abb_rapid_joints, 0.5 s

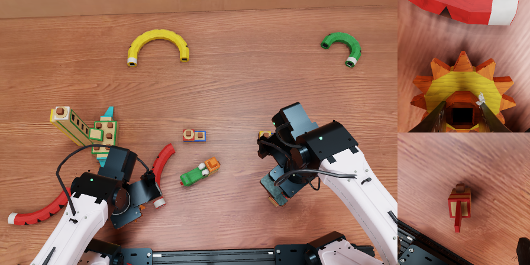R joints 22 74 57 -75 -3 -15, 171 -170 141, -5 4 -100, 60 -80 -6, 91. L joints -16 63 30 -57 0 47, 135 212 55, 2 0 -100, -89 -46 -2, 26. Camera 19 24 908, 34 1 -94, -2 -100 -1
T_ROB_R: MoveAbsJ [22.0,73.6,56.6,-75.0,-3.4,-15.2], vmax, fine, tool0;
T_ROB_R: g_MoveTo 91.4;
T_ROB_L: MoveAbsJ [-15.8,62.6,30.0,-56.6,-0.1,46.9], vmax, fine, tool0;
T_ROB_L: g_MoveTo 25.6;

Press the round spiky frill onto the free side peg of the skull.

T_ROB_R: MoveAbsJ [11.5,81.2,64.8,-79.6,-18.8,-18.4], vmax, fine, tool0;
T_ROB_R: g_MoveTo 91.7;
T_ROB_L: MoveAbsJ [-11.5,60.5,41.6,-61.4,13.6,50.8], vmax, fine, tool0;
T_ROB_L: g_MoveTo 0.0;
